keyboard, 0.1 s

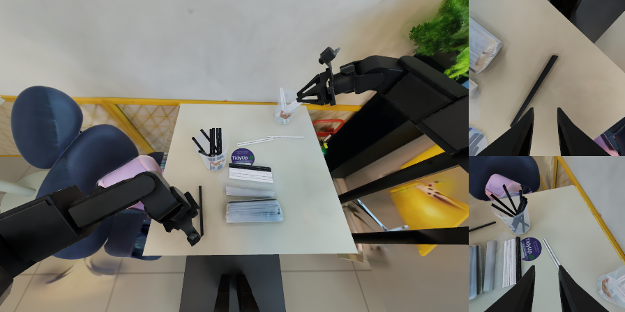R 225 318 411, -77 60 21, 26 1 97, 25. L -134 537 70, 15 99 -8, -77 6 -64, 25. Base. Camera 654, 2 87 50, 100 -3 0

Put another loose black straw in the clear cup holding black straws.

L> d5 f5 s8 i1 e4 j1
